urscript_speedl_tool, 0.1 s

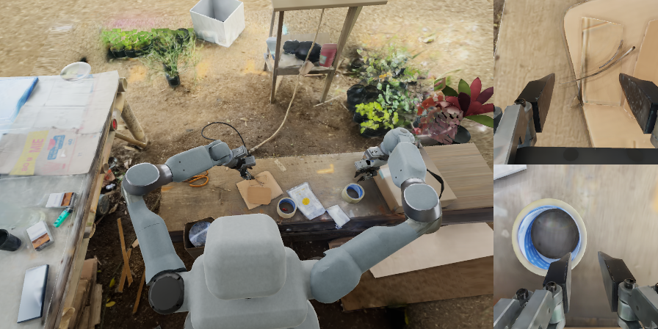R 511 1151 590, -20 98 -5, -26 0 97, 25. L 10 1192 645, 48 87 13, 21 3 -98, 57. Camera 1252, -1 86 51, 100 2 0

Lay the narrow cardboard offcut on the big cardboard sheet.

speedl(in_tool([0.000, 0.000, 0.000, 0.00, 0.00, 0.00]), a=5) # right
rq_move(189) # right
speedl(in_tool([-0.067, -0.086, -0.064, 0.58, 0.55, -0.82]), a=5) # left
rq_move(108) # left
